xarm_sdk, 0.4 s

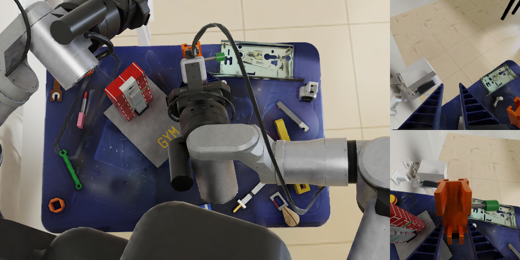R 421 78 205, 70 32 -63, 45 -89 4, 38. L 525 221 310, 75 -17 -64, -24 -97 -2, 29. Camera 138 -1 1166, 18 5 -98, 28 -96 0
right.set_servo_cartesian([421.0, 78.3, 204.8, 176.3, -50.5, 29.5])
right.set_gripper_position(312)
left.set_servo_cartesian([525.2, 221.0, 309.8, -178.3, -50.5, -15.0])
left.set_gripper_position(238)

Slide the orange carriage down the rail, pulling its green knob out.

right.set_servo_cartesian([413.8, 109.0, 233.1, 182.8, -65.4, 32.9])
right.set_gripper_position(0)
left.set_servo_cartesian([525.0, 220.9, 309.9, -178.3, -50.5, -15.0])
left.set_gripper_position(246)
